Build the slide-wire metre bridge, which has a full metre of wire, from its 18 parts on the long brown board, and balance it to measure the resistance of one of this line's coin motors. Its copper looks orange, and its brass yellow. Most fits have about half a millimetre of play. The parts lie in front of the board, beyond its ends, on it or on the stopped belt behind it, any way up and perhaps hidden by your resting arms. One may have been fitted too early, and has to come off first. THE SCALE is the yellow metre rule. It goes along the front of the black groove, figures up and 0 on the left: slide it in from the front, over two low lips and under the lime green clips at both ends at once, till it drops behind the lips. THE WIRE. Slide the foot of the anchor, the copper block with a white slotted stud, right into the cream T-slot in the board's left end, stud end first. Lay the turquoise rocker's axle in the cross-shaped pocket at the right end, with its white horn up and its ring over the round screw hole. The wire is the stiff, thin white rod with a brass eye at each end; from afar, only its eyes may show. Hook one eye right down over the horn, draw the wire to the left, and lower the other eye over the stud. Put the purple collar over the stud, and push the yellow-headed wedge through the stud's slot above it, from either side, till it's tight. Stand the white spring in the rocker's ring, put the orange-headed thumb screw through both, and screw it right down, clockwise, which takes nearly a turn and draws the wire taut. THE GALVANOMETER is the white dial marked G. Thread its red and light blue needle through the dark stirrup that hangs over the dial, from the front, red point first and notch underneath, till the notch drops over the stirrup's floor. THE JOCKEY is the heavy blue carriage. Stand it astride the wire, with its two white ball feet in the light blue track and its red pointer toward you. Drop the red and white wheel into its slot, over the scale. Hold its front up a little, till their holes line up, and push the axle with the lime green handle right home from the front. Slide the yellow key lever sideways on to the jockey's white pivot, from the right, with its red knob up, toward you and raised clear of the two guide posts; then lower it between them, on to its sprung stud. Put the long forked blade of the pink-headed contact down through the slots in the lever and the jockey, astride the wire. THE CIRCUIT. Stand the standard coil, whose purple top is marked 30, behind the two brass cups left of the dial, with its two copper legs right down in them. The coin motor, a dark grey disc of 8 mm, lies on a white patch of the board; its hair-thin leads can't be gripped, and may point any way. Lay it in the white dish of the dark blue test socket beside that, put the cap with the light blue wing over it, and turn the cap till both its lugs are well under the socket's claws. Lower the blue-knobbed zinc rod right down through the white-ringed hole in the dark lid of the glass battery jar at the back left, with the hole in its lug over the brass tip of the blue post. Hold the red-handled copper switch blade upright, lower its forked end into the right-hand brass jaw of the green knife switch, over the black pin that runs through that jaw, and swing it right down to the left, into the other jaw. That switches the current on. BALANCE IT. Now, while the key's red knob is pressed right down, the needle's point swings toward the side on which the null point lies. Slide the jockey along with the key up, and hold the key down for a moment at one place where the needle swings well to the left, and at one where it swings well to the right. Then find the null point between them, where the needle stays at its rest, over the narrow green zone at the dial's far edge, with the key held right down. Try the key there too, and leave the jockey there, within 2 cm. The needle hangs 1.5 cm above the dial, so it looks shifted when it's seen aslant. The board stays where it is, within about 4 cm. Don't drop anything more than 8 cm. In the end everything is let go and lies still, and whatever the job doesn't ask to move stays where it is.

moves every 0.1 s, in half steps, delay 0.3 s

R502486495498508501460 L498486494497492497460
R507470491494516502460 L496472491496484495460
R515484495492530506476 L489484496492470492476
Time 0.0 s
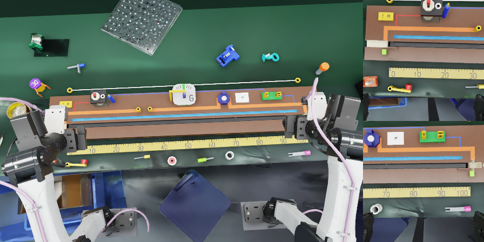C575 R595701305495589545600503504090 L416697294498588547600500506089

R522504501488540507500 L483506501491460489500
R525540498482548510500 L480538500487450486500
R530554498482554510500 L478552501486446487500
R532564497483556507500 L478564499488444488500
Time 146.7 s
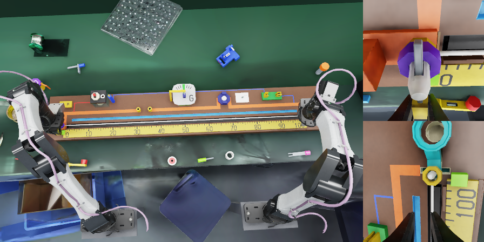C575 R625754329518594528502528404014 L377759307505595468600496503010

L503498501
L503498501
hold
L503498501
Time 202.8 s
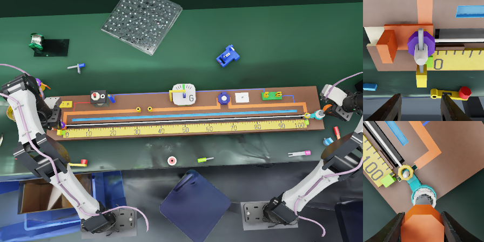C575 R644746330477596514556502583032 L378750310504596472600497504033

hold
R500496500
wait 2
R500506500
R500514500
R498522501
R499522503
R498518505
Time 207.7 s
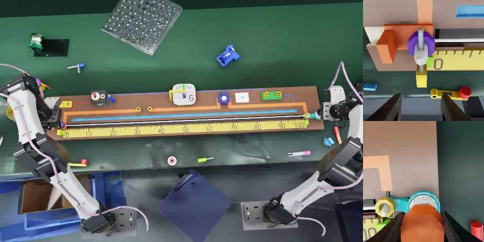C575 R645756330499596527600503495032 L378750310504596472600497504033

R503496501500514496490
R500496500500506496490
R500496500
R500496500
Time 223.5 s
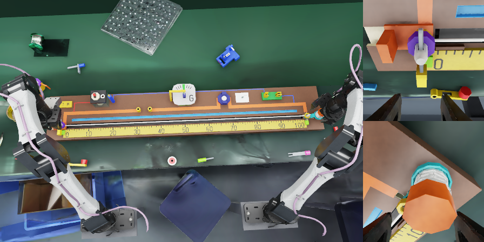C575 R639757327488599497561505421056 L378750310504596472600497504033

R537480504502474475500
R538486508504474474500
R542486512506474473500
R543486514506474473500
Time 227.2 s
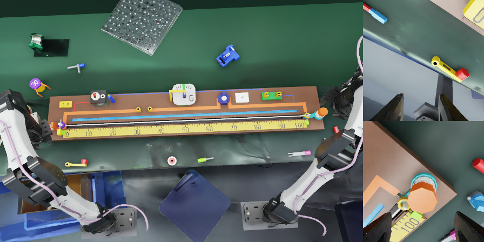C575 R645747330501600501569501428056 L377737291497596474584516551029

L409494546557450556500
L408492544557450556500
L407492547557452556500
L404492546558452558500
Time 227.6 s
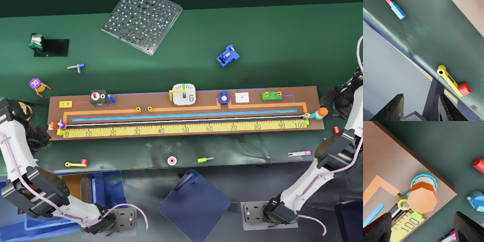C575 R645747330501600501569501428056 L374738286489597480567522571029

L403494544558452558500
L403496542558450558500
L401508543559450557500
L401520543560452559500
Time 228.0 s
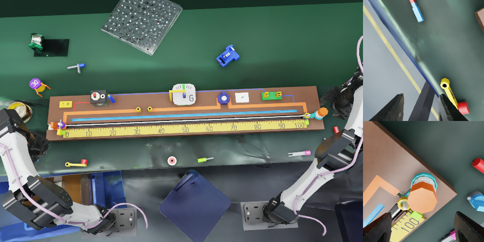C575 R645747330501600501569501428056 L371741281481597485547522586029

L402534546557458556500
L402532555552466554500
L401522562551474552500
L404512565547480549500
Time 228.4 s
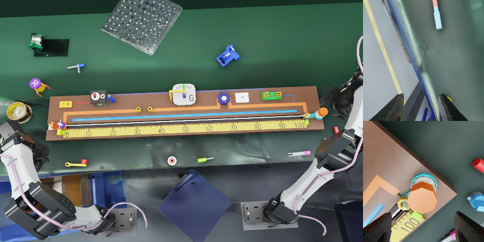C575 R645747330501600501569501428056 L368749275473596488525518595029

L411500562541484545500
L416498562535488541500
L420500561532492539500
L425506554530494535500
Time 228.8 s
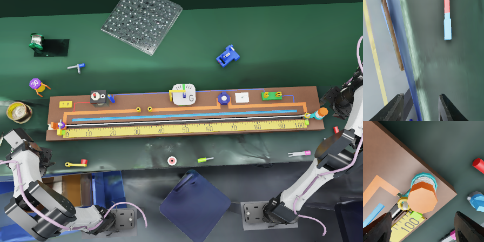C575 R645747330501600501569501428056 L366757274467594493513512598029

L430504550528494534500
L428500551528494534500
L430498554528494534500
L429500552528494534500
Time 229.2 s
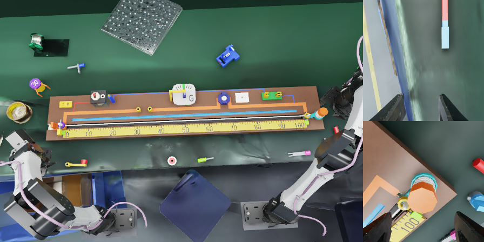C575 R645747330501600501569501428056 L364760275465593494510510599029

L432498549528494534500
L432492549528496534500
L433486551528496534500
L433482553527496532500
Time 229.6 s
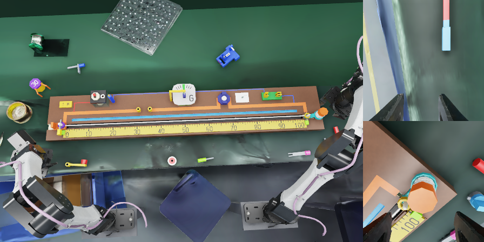C575 R645747330501600501569501428056 L364763275464593495510509599029

L433482551527496532500
L434482550525496533500
L434482550525496533500
L438480548524496531500
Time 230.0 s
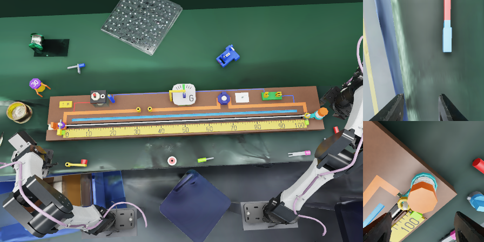C575 R645747330501600501569501428056 L363764275464593495509509599029

L443478549525496528500
L448476546524498526500
L454478544523498523500
L460480539519500520500
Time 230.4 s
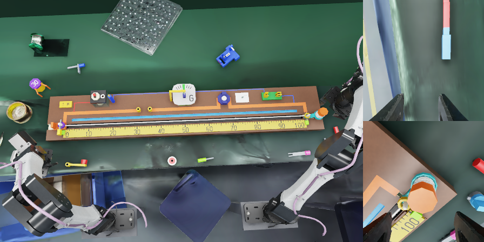C575 R645747330501600501569501428056 L361765276461592496508508599029

L467482534518500516500
L473484529514500513500
L479488522511500510500
L486490517508500508500
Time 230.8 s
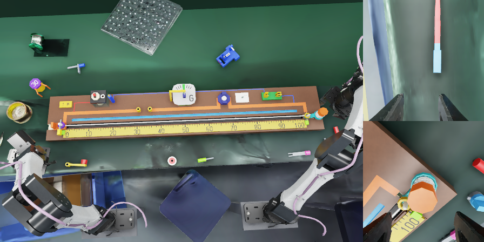C575 R645747330501600501569501428056 L358764278456590500507504600029

L491494510504500505500
L496496506
hold
hold
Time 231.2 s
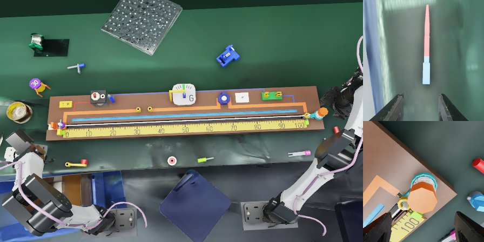C575 R645747330501600501569501428056 L356762281452587504507499600029

hold
L491518504499502498500
L478536505
L470550506
L465548509
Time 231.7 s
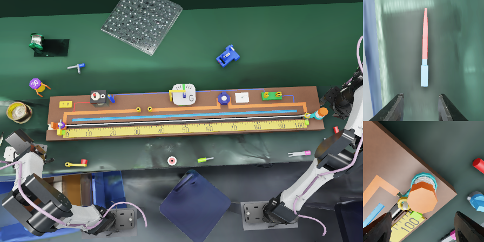C575 R645747330501600501569501428056 L355762281451587504506499600029

L471522515505504502500
L479502518508504503500
L500500500500500500500
hold
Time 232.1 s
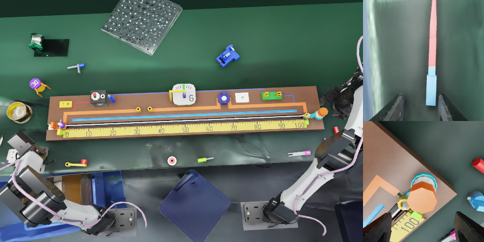C575 R645747330501600501569501428056 L352771280453588501504502600029

hold
hold
L501500497499500498471
L501500497499500498471
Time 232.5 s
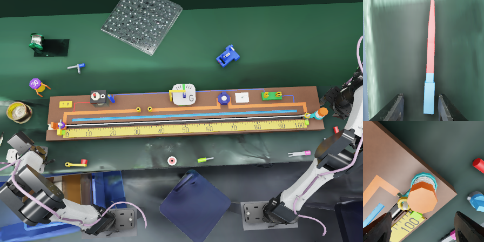C575 R645747330501600501569501428056 L352771280452588501504501600029

L502500499499500498490
L502500499499500498495
L502500499499500498495
L502500499499500498494
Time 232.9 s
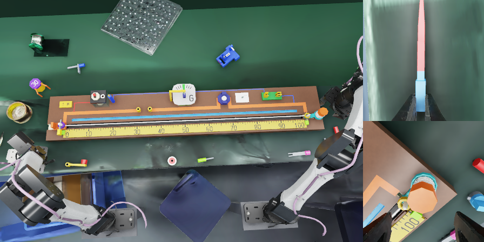C575 R645747330501600501569501428056 L352771280452588501504501600006

L496468506502504499494
L492436512504506500494
L490436513506506499494
L487444516508506503494
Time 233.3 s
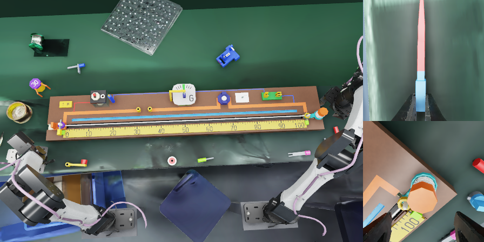C575 R645747330501600501569501428056 L352771280453588501504502600007

L492466512508504503494
L499482507504504500494
L497484508505504502494
L495482509506504504494
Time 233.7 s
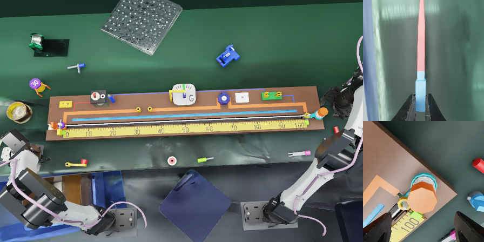C575 R645747330501600501569501428056 L351766281453588501505501600007

L493482509506504504494
L493484509506502504494
L494490507
L495496504
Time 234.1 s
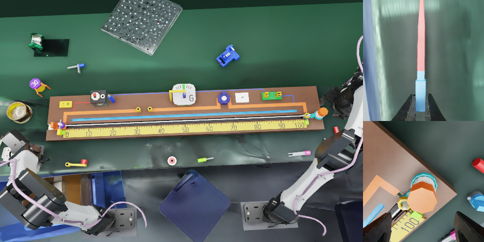C575 R645747330501600501569501428056 L351765281454589501506501600007

L495496504
L496498502
L496498502
hold
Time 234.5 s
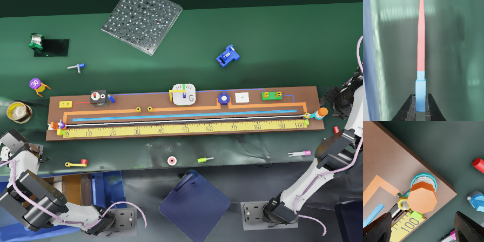C575 R645747330501600501569501428056 L351764281453588503506500600007

hold
hold
hold
L525474502500508500494
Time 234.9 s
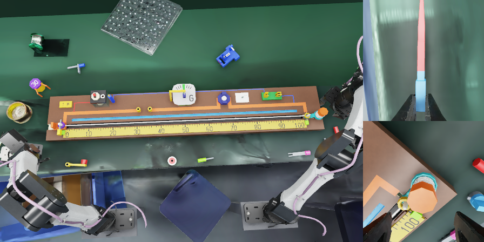C575 R645747330501600501569501428056 L351764282453588504506499600007

L550448505500516500494
L585428509499528498494
L612430513496536495494
L621460507490538491494
L617486499486534488494
L606502493484530487494
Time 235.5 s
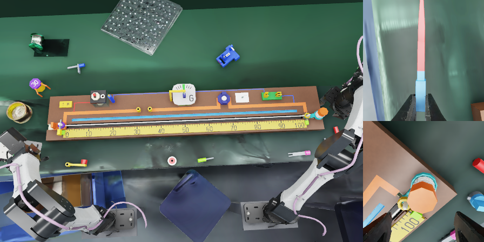C575 R645747330501600501569501428056 L355752284449585512514495599007

L604508494484528487494
L603506497485526491494
L601508498486526493494
L599512497486524493494
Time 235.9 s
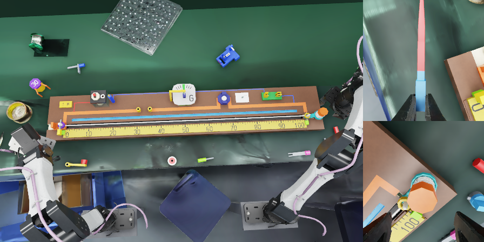C575 R645747330501600501569501428056 L371743288452585521532495595007

L596516496487522495494
L592518495487518495494
L591522493488518497494
L586520493488516498494
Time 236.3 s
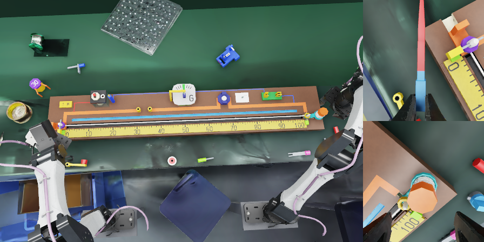C575 R645747330501600501569501428056 L386740292457586528548496588007

L586522491489514500494
L585520494489514500494
L582522493490514502494
L580520494490514502494
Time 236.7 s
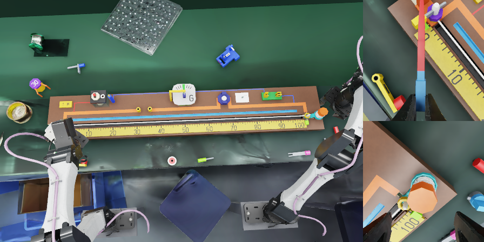C575 R645747330501600501569501428056 L399740295462587532559496581007

L578520495490514502494
L578518495491514504494
L578518499491512504494
L578516503492512506494
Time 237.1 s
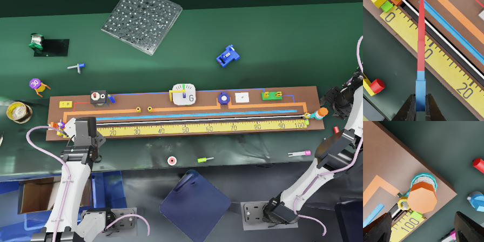C575 R645747330501600501569501428056 L417740298468587538570495571007

L576514509492512506494
L575510511492514508494
L548510505494506507494
L548512505494508507494
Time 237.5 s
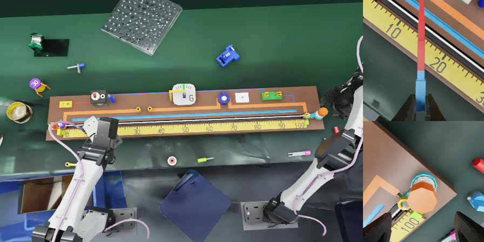C575 R645747330501600501569501428056 L432741300474588540579495561007

L554514505492510508494
L569512509493514509494
L581512511494518507494
L578512510495516509494
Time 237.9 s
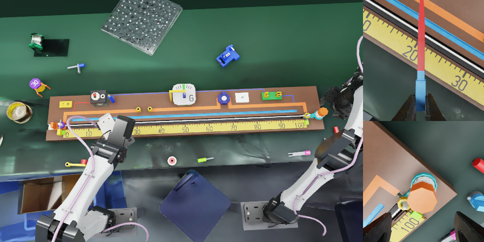C575 R645747330501600501569501428056 L443740302478588543584495554007

L574514510495516509494
L576516511495516509494
L576516511495518509494
L577516512496518511494
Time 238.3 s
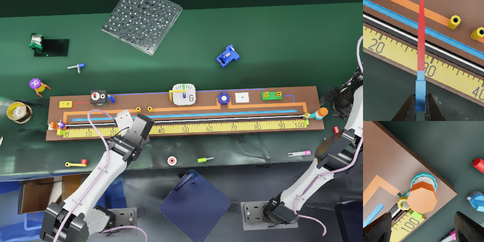C575 R645747330501600501569501428056 L457740305484588545590495543007

L577518512496518511494
L577522512496518511494
L575524511496518511494
L577526512496520511494
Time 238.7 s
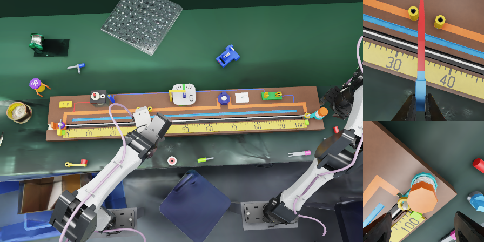C575 R645747330501600501569501428056 L472740308489588547595495532007

L580528513497522512494
L582530513497522512494
L582538513496522511494
L575542513496520511494
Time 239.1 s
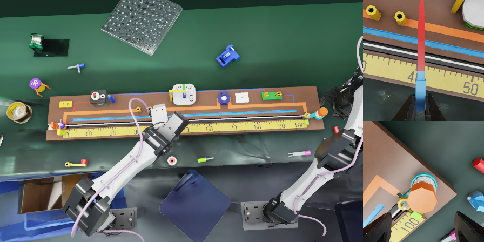C575 R645747330501600501569501428056 L484740310494587548597495523007

L564546512496518511494
L549542507496514511494
L533546505495510509494
L521550508497508508494
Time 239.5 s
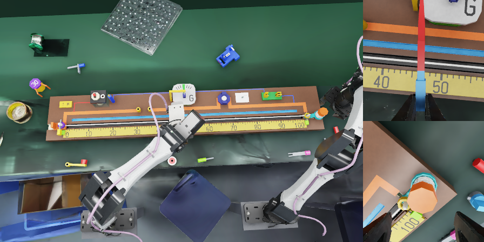C575 R645747330501600501569501428056 L499742314498587549599496511007

L515552509496506506494
L512552508496506506494
L511550504494504507494
L509546501494504507494
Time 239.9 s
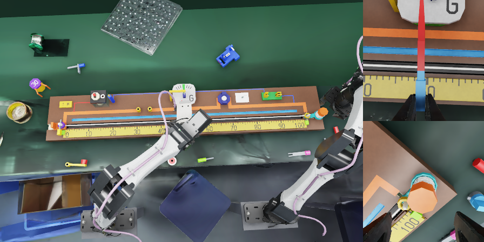C575 R645747330501600501569501428056 L504745316500587550600497506007

L506542504494502507494
L504534509494502507494
L504530514496502506494
L499530513496502506494
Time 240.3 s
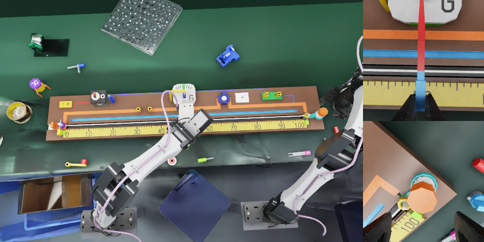C575 R645747330501600501569501428056 L505748317500587550600497504007

L496532506494500507494
L498534501494500507494
L499534498494502507494
L498534496494502507494
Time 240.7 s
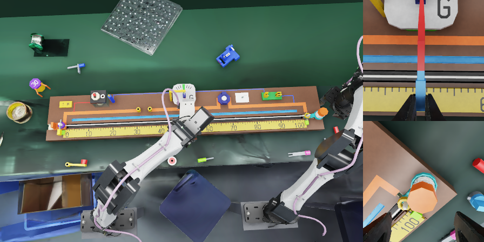C575 R645747330501600501569501428056 L506748319501586550600497504007

L498534496494500507494
L498530496493500505494
L498518496495500504494
L499504498
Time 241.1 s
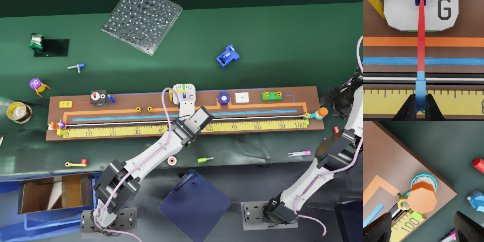C575 R645747330501600501569501428056 L506749320500587550600498504007

L499496498
hold
L498500496
hold
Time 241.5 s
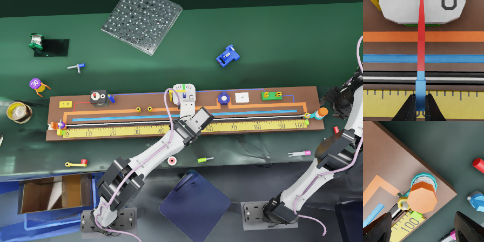C575 R645747330501600501569501428056 L506752320499588548600500504007

hold
hold
hold
L499500503
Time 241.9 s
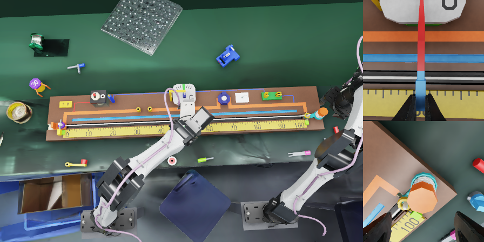C575 R645747330501600501569501428056 L505752319498588548600500504007

L496502506
L498502510
L498502512
L498502512
L497504508
L498506505
L497508503
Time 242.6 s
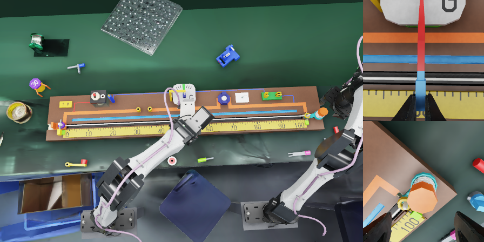C575 R645747330501600501569501428056 L506752320498588548600500504007

L497506503
L499504503
hold
hold
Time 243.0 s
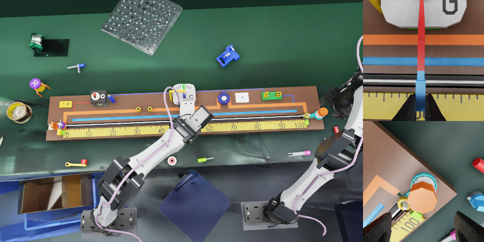C575 R645747330501600501569501428056 L505752321498588548600500504007

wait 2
L500500504
L499500509
L500500511
L499500513
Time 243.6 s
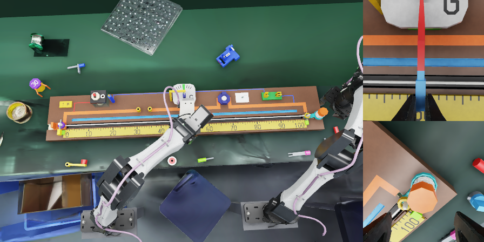C575 R645747330501600501569501428056 L505752321498588548600500504007

L501498513
L501498513
L501496513
L501496513
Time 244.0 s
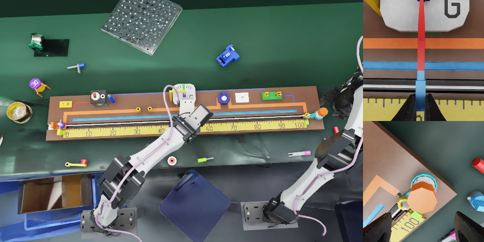C575 R645747330501600501569501428056 L505753322498588548600500504007

L499498509
L500498504
hold
hold
